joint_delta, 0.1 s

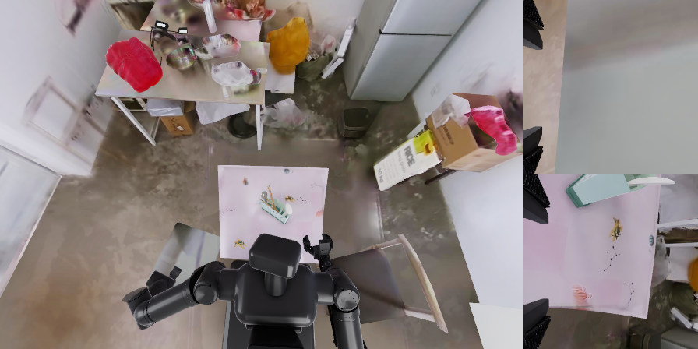R joints 58 -10 -4 -144 -5 25 2, 264 -242 605, 81 9 -59, 14 -99 4, 82. L joints 54 62 -5 -83 36 38 2, -95 648 395, -20 34 -92, -39 -89 -25, 82. Camera 30 36 1889, 43 3 -90, 4 -100 -1

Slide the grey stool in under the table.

L411467442561456496477500
